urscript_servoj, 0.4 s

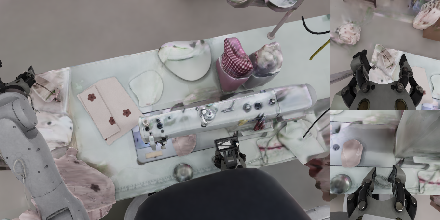R joints -118 -43 53 -139 -80 57 37, 229 -189 59, 71 -3 -71, 1 -100 5, 44. L joints 60 -78 -100 -95 82 4 -68, 578 412 201, 74 20 -64, 26 -97 0, 84. Camera 211 25 1006, 20 -4 -98, -22 -98 0
servoj([-2.0641, -0.7543, 0.9173, -2.4300, -1.3912, 0.9889, 0.6372]) # right
rq_move(163) # right
servoj([1.0420, -1.3561, -1.7513, -1.6611, 1.4315, 0.0743, -1.1937]) # left
rq_move(78) # left

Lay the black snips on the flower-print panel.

servoj([-2.3188, -1.0243, 1.0771, -2.4407, -1.5653, 0.9881, 0.6365]) # right
rq_move(165) # right
rq_move(75) # left
